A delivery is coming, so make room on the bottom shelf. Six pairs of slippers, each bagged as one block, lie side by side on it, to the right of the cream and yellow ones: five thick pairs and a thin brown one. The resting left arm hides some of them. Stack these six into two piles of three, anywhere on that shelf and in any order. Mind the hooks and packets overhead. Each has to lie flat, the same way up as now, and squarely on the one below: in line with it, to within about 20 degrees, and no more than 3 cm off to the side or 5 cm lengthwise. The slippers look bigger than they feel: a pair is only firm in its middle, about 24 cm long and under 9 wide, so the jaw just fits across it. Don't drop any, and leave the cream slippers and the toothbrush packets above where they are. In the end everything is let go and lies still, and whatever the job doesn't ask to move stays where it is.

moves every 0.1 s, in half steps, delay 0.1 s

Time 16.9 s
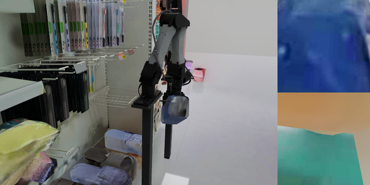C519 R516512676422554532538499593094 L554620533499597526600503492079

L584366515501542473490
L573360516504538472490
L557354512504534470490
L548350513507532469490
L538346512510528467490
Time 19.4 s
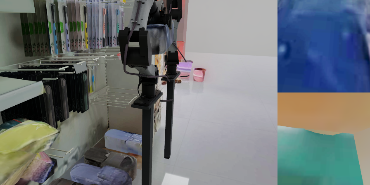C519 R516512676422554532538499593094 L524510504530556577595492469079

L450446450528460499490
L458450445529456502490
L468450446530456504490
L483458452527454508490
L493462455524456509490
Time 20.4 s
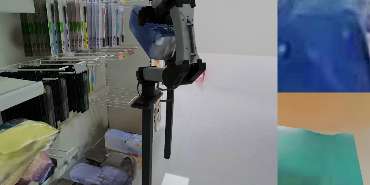C519 R516512676422554532538499593094 L514503484468532589594501533078

L526470480517464512490
L521474488512478508490
L518474492512476508490
L518476492511472510490
L517476493509476510490
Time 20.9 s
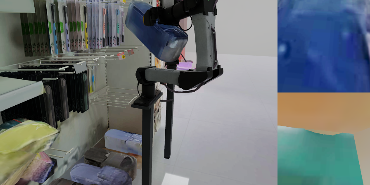C519 R516512676422554532538499593094 L517502480445523580583504556078

L515476493509472510490
L512476491509466510490
L510476491509456510490
L510474489509454512490
L506476489507452509490
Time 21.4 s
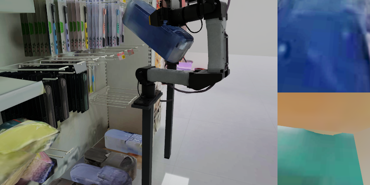C519 R516512676422554532538499593094 L519502479426518565566505575078

L504476489507452509490
L502476488506450506490
L502476488506450506490
L501476490506466506490
L502478494507482505490
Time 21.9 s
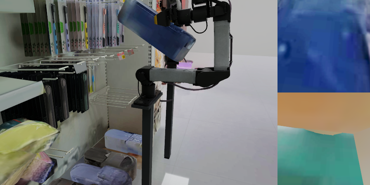C519 R516512676422554532538499593094 L519501477408515537538506592078

L503478497505492504490
L503478499505494504490
L504478499505496504490
L504478499505496504490
L502482501505498504490
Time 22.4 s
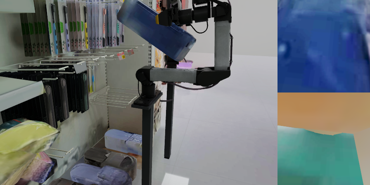C519 R516512676422554532538499593094 L519501476407514533534506594078

L495488502
L493490502
L495494502
L495496502
L495496502
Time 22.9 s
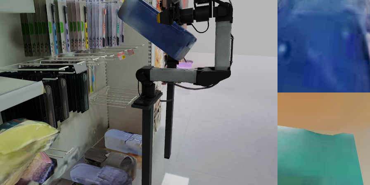C519 R516512676422554532538499593094 L520499476406511532533504594078

L495496502
L495498502
hold
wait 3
L496500499499490497490
L493500495499480497490
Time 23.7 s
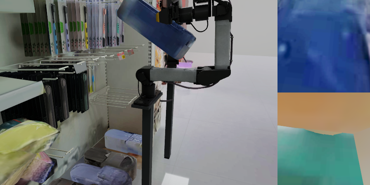C519 R516512676422554532538499593094 L519499477406512532533504594078

L492500493498468495490
L491502490498462495490
L491502490498456495490
L490504488498454493490
L487504489497452490490
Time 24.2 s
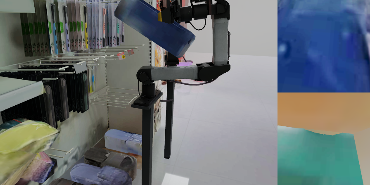C519 R516512676422554532538499593094 L518498476401514508509505599078

L483506488498454489490
L479508488499454485490
L476510489499454485490
L468512489498454482490
L464514487499456480490
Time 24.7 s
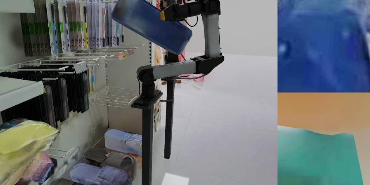C519 R516512676422554532538499593094 L515498475406521474475506597078

L459514485499458478490
L457516485500460477490
L452518479500462477490
L447520475501464475490
L443526463503470473490
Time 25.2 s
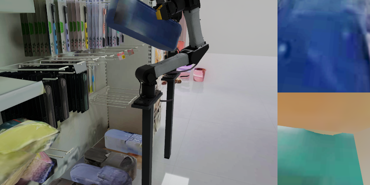C519 R516512676422554532538499593094 L507499472422531446446509583078

L440532453504474472490
L455528467504488478490
L462532463505496480490
L462532457506502483490
L461538443507498481490
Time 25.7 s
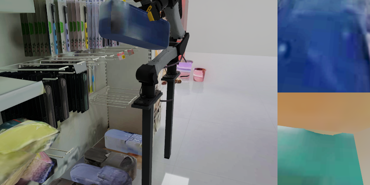C519 R516512676422554532538499593094 L497502461443543430429516568078

L471534458508498484490
L474538461508502484490
L470538459505508485490
L464544447508508484490
L470540464507508487490
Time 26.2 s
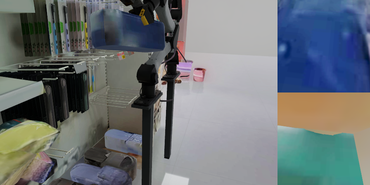C519 R516512676422554532538499593094 L491507448452552430427520565078

L479546465507504487490
L490548458507496487490
L483556447507498486490
L485548465507504487490
L489552471507506487490
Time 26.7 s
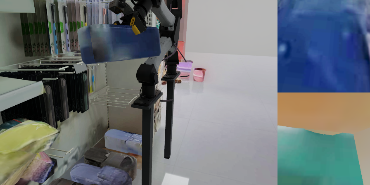C519 R516512676422554532538499593094 L485515437455559433429522567078

L489552471504510489490
L484562462506512489490
L486554480507514492490
L488558485509516493490
L488558481508520496490
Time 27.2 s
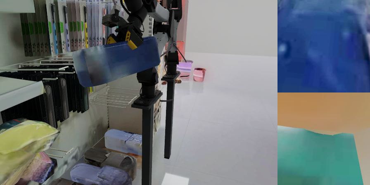C519 R516512676422554532538499593094 L482527426460568438431523569078

L486566474508522496490
L486552491506520496490
L486558497508524496490
L487560493506526500490
L489570483508528501490
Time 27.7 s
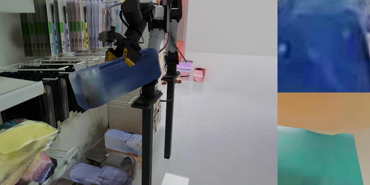C519 R516512676422554532538499593094 L481540418459573445436521574078

L487558500508526501490
L487558508508528503490
L487558506506530506490
L489574500509530505490
L489560513509528505490
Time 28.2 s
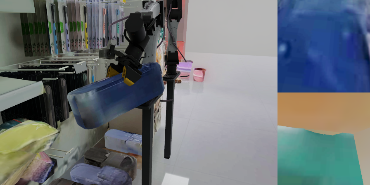C519 R516512676422554532538499593094 L482554412455577454444517581078

L487556519508528507490
L488558517506530508490
L488574515508532507490
L487556525508528507490
L485554529507528509490
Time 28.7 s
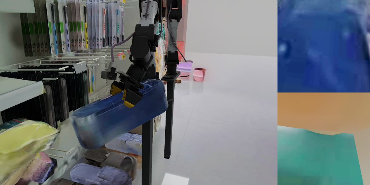C519 R516512676422554532538499593094 L483570411452580465454511588078

L486554527504530512490
L488572528509530512490
L488554534509526512490
L483550536508526513490
L482552534505528515490
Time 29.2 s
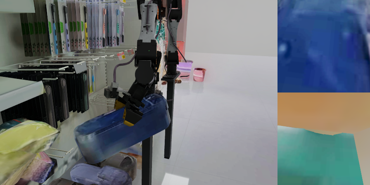C519 R516512676422554532538499593094 L484584412448582475464505593078

L480568538508530513490
L478574549512532515490
L474572550509532516490
L473560546507528517490
L468558548508528518490
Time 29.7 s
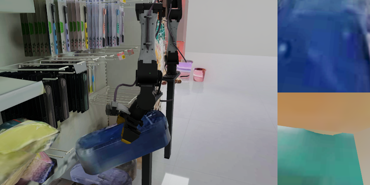C519 R516512676422554532538499593094 L483599414444582486477500597078

L461556550508528520490
L459550549508528520490
L452546546508528520490
L440546544506530524490
L437542535505530523490
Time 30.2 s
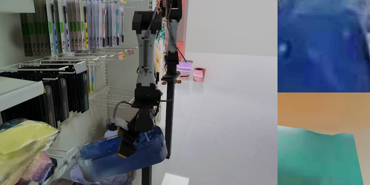C519 R516512676422554532538499593094 L480617421440580499490495599078

L433538533504528525490
L429536532502526524490
L426540535504526525490
L443518535509520522490
L444516537509518522490
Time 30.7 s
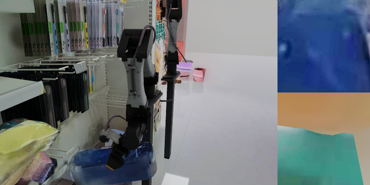C519 R516512676422554532538499593094 L471632425437577508506495600078

L437520535506518524490
L425534539508522524490
L442518543514516520490
L442516543514514520490
L435518538510516520490
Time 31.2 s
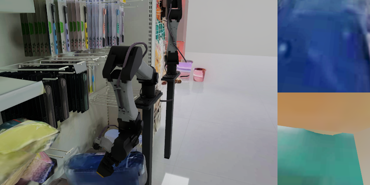C519 R516512676422554532538499593094 L463642428434574514517496599078

L423530543510518520490
L441514545515516518490
L445514548517514517490
L437516545513514517490
L426526548511516517490
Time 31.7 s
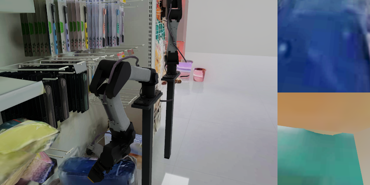C519 R516512676422554532538499593094 L453652432431571518525500597078

L444512550516514514490
L451510548517512511490
L451506542514512509490
L449506537511512510490
L454504539510512508490
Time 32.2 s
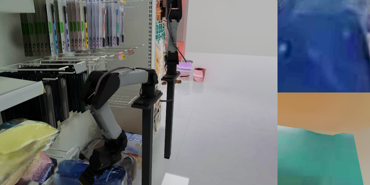C519 R516512676422554532538499593094 L443660436430568522531501595079

L467498533511508506490
L475500527511506504490
L481500523511506504490
L482502521509506505490
L483500524509508505490
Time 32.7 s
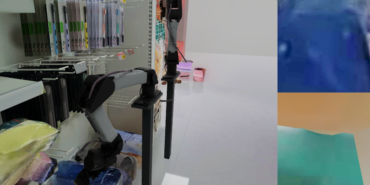C519 R516512676422554532538499593094 L439664439430568524533500595079

L482500526509508505490
L481498523507508505490
L483496524507508505490
L484492520509508505490
L487486519509508505490
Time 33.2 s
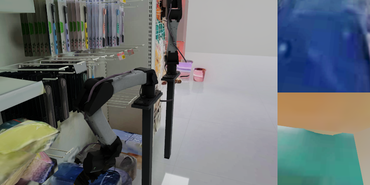C519 R516512676422554532538499593094 L438667439431568524533500594079

L487484519509506505490
L488482521509506505490
L490482522509508505490
L490484522509508505490
L491484520509508505490
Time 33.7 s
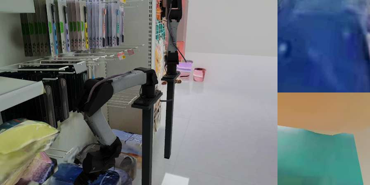C519 R516512676422554532538499593094 L438667440431568524533500594079

L493484514507506505490
L493486508505504504490
L493488502
L494490498
L495490496
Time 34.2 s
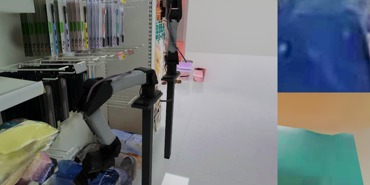C519 R516512676422554532538499593094 L437667442430565529536497593079

L494492494
L493492491
L494494492
L498496495
hold
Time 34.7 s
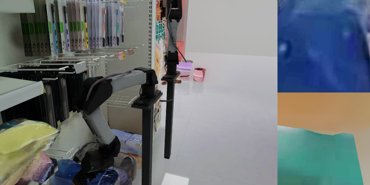C519 R516512676422554532538499593094 L436665442430565529536497593079

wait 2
L506510502
L508518503
L509524505
L509530505
L509532505
L514532509
L517530512501500496516
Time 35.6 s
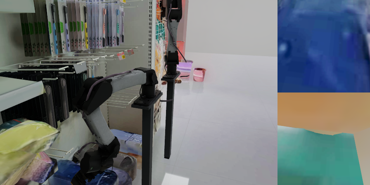C519 R516512676422554532538499593094 L435666441429565528536498593079

L517528512501500498516
L517528512501500498513
L517530511
L519530511500498494500
L516522508500498494500
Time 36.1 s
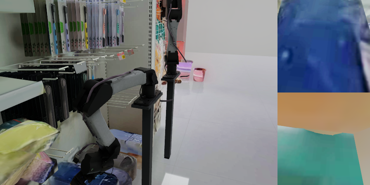C519 R516512676422554532538499593094 L435667442429563530537498593093

L505490493500498500500
L498462482500498506500
L504434482502498513500
L508408477503498520500
L516404491500502523500
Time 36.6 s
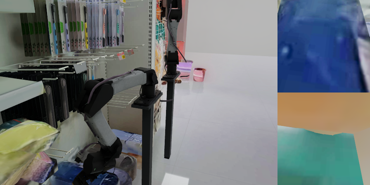C519 R516512676422554532538499593094 L438665442428562530536497593093

L524414509498506523500
L535446534495508513500
L540472548495508507500
L537486545495508502500
L541500553492510497500
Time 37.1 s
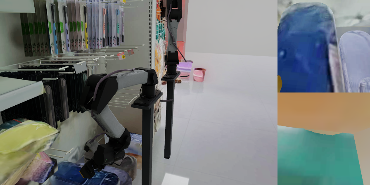C519 R516512676422554532538499593094 L445655448424557532539501592093

L549512566490512492500
L547516564493510489500
L549526566492512482500
L545530565488514479500
L537526551490512481500
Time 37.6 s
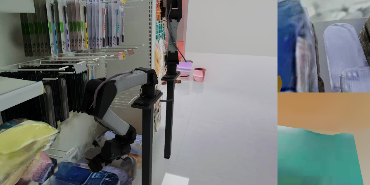C519 R516512676422554532538499593094 L452658458428561533545505589093

L536528547491510478500
L531528539488510479500
L528534542488512474500
L529536542491510471500
L525540532490508473500
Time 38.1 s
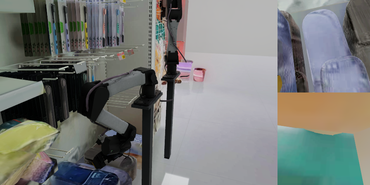C519 R516512676422554532538499593094 L457664468439570536556505583093

L518540521492504476500
L509540512490502480500
L503528503493498485500
L503526497496496488500
L506524496499494491500
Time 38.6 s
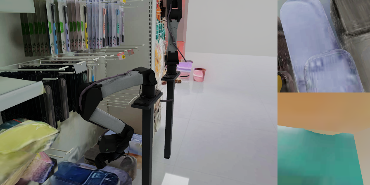C519 R516512676422554532538499593094 L459670473449578536561503579093

L504524495498494495500
L505520498498496495500
L503520497499496496500
L496518494
L498516495
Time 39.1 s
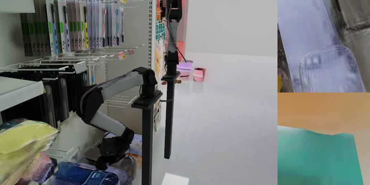C519 R516512676422554532538499593094 L460674473450579535561503579093

L501510498
L503504499
hold
hold
hold
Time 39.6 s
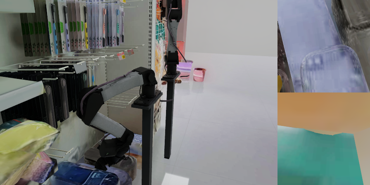C519 R516512676422554532538499593094 L459676473450579535560503580093

hold
hold
hold
hold
hold
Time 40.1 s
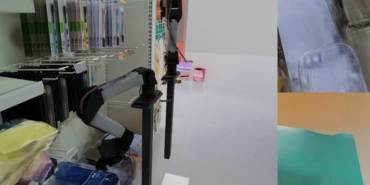C519 R516512676422554532538499593094 L460676473451580535559501580093

L496498499
R525498494499510496500 L500512500
R552498487500520494500 L503524503
R580498480500532489500 L503534503
R593494472500538487500 L512538508500500500500
R579494475500534487500 L513532507
R580500473498536487500 L511530506
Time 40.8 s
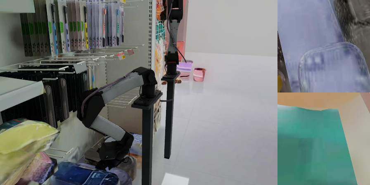C519 R526511673430557543550496587094 L459681472450580534559503580093

R584506473497538486500 L509532505499500502500
R580508473496536488500 L509530505
R577504468498538489500 L513528507
R580506461498542487500 L509524505
R568506465498536489500 L507520505497500501500
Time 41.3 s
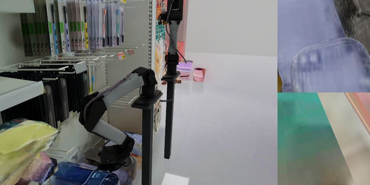C519 R541510667445562556566491574094 L459686473449579533559504580093

R567504456498538489500 L502514501
R567506450498542489500 L495510496497500503500
R556508456497538490500 L490508492
R549504445500538489500 L488506492496500505500
R549508435498542489500 L486506491496500505500
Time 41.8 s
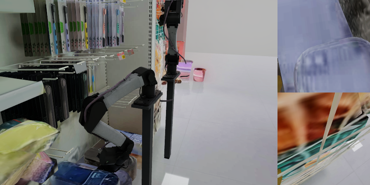C519 R552509658463563568580485558094 L458687471448579532559507580093

R542510441497538490500 L486504491498500506500
R530504434501536492500 L492504493501496503500
R519510428500534494500 L495506496504492501500
R515512416501536496500 L497506497507488498500
R515508441501528496500 L499506497507490498500
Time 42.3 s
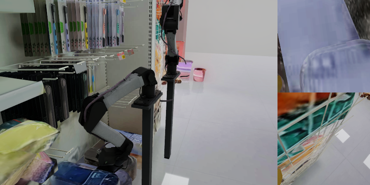C519 R556509644481563575589478541094 L456688470447579531558507581093

R505510444503522499500 L502508501507490498500
R494514439502514501500 L504510501508488496500
R485516422504512501500 L506514502510486495500
R489508443504510499500 L509512505508488496500
R488512445506506502500 L511514506508488496500
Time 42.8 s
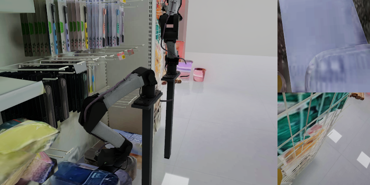C519 R553508629487558580591474533094 L455688470446578531552503585093

R487520440504506501500 L511514506510488495500
R482518426508504503500 L509516505510486495500
R481508446508502501500 L509514505508490496500
R466506452512488502500 L514522507508490496500
R452506445514472503500 L518530509508490496500
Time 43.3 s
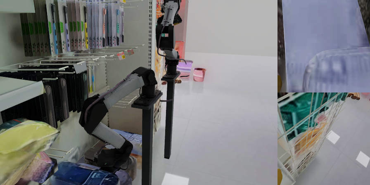C519 R550511616490555583593475528094 L455689470445578531546497589093

R448514426513472505500 L524536511508488494500
R468514446509484505500 L524532509505490493500
R473516450506478508500 L530530511501494492500
R470522442504466512500 L536530513499496491500
R477526439502460513500 L535528510496498492460
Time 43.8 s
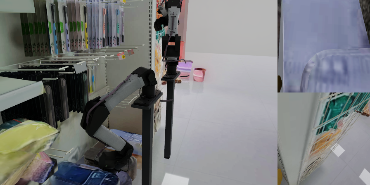C519 R542512604473547584586472543094 L454692471444576533541492591093

R489524447500462513500 L533522510496498492460
R502524465493464513500 L528522499493498491460
R509524476490468509500 L536530496488498487460
R512522485490472509500 L520508486484498490460
R513520492491476507500 L511488476482498491471
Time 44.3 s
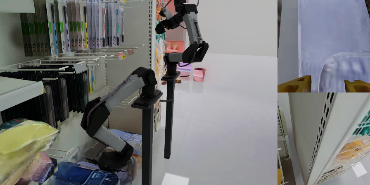C519 R538516594441545567566479572094 L452691472440572536542490590021

R515514499495488507500 L512486479484498490488
R514512503495488507500 L518462485489500494500
R514512503494482506500 L513438481494502500500
R512512502494478506500 L514418478497502503500
R511512506494484504500 L511412468497502508500
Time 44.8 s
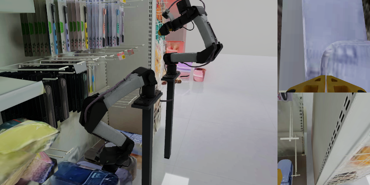C519 R539519591426546549548485587094 L457685471446578532540491591000

R510510508494488504500 L516410474501504509500
R509508512497496503500 L509436486500506511500
R507506511496496505500 L507434486500508511500
R505508510496492505500 L512426485501506509500
R506508508494486504500 L511408474502504511500
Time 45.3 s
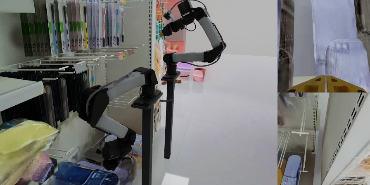C519 R539521590419547535534489593094 L461671467446578532539489591000

R505506510497494503500 L502428477499504515500
R504506512497494503500 L498428476497506514500
R502510511494490504500 L501422479500506511500
R501510509494484504500 L501410473501504509500
R500512511492482504500 L487408459495502513500
